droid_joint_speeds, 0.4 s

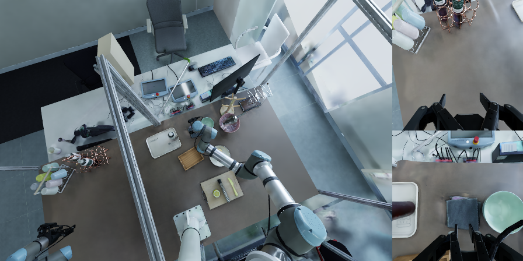R joints 59 -44 57 -69 123 43, 752 -343 96, 10 0 -99, 3 -100 0, 32. L joints -89 -74 -108 -102 -138 8, 404 785 252, 13 -5 -99, -31 -95 1, 88. Camera 469 -233 1409, 22 -8 -97, -37 -93 0

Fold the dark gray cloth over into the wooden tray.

[-0.06, 0.18, -0.39, 0.24, -0.04, 0.06, 0.64, 0.00, 0.00, 0.00, 0.00, 0.00, 0.00, 0.00]
